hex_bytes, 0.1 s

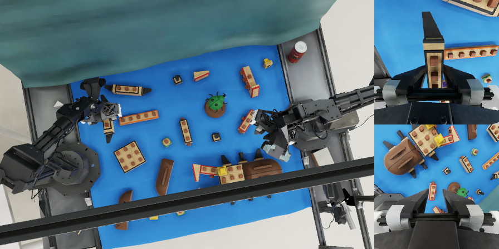R 239 1125 207, -33 94 -9, -87 -26 41, 29. L -315 1316 303, 9 100 1, 98 -9 17, 31. Camera 1399, 0 98 21, 100 0 0

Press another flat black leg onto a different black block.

7FD8028078008008008EF81678186A85280074CFFF
